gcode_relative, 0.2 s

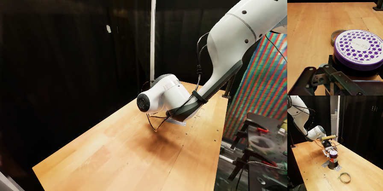R 579 79 96, 0 -91 -42, -100 0 0, 70. Camera 350 660 472, 56 -67 -49, -77 -64 -1

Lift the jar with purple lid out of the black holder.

G91 G1 X-1.4 Y-0.2 Z33.5 A0.3 B0.0 C0.0 S29.8
